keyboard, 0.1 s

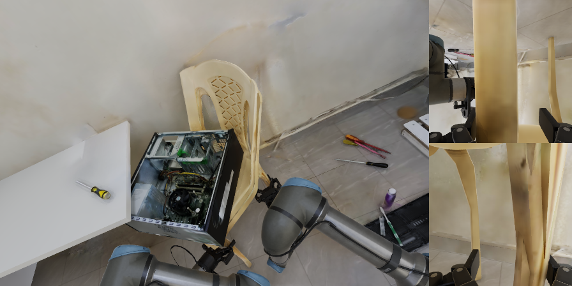R -150 1085 659, -32 9 94, 93 -15 33, 77. L -339 1058 382, 57 26 78, -82 9 56, 76. Camera 1349, -27 71 65, 94 35 0

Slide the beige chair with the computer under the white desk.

R> a1 x1 L> a1
